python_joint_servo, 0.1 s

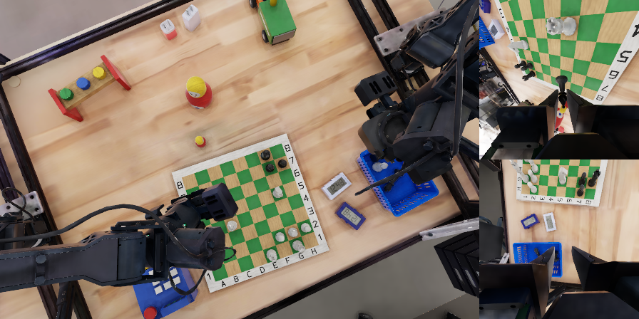R joints 32 72 60 -63 -1 31, -134 -250 151, -14 22 -97, 99 2 -13, 27. L joints -24 101 61 -27 -27 73, -84 77 78, 27 -52 -81, 10 85 -51, 13. Camera -115 16 704, 10 -5 -99, -42 -91 0
right.servo_j([0.554, 1.260, 1.046, -1.101, -0.016, 0.545])
right.gripper.move(0.027)
left.servo_j([-0.417, 1.762, 1.070, -0.467, -0.474, 1.274])
left.gripper.move(0.013)

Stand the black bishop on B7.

left.servo_j([-0.440, 1.791, 1.091, -0.513, -0.542, 1.401])
left.gripper.move(0.000)
